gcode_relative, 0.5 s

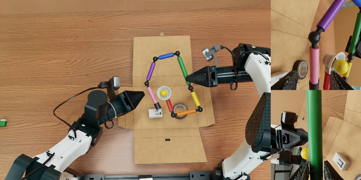R 330 -154 179, 7 94 -34, 37 -34 -86, 13. L 287 20 139, 50 -80 -32, -6 -41 91, 33. Camera 20 33 895, 36 0 -93, -3 -100 -1

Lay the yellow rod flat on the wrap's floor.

T1 G91 G1 X22.4 Y1.6 Z-52.7 A-3.4 B7.3 C-5.1 S0.0
T2 G91 G1 X-16.3 Y-46.7 Z0.7 A14.4 B3.5 C6.4 S33.4
